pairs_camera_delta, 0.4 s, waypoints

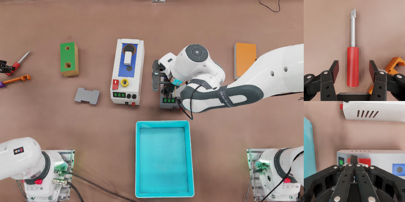R 56 -47 978, -23 29 93, 4 -95 31, 0. L -755 -185 1135, 24 -4 97, 84 51 -19, 58. Camera 1054, -1 -32 -95

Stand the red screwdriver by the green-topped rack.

R: position x=+6 y=+8 z=+1 rotation rx=-1.2 ry=+0.3 rz=-0.2 | L: position x=+0 y=+5 z=+20 rotation rx=-0.1 ry=+0.0 rz=+0.1 grip=-1
